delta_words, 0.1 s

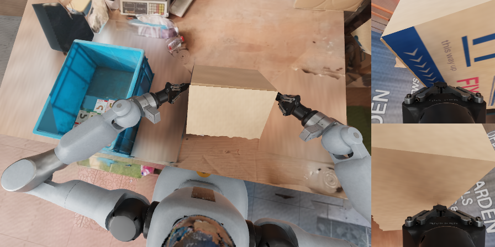R 297 731 336, -54 35 77, 10 -88 47, 0. L -35 720 376, 75 37 55, -8 87 -48, 0. Camera 1059, -7 96 27, 100 7 0

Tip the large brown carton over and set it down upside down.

R left 16 up 2 away 30 tipaway 4 ccw 2 tipright 1 L right 20 up 2 away 24 tipaway 4 cw 1 tipright 1 open 1
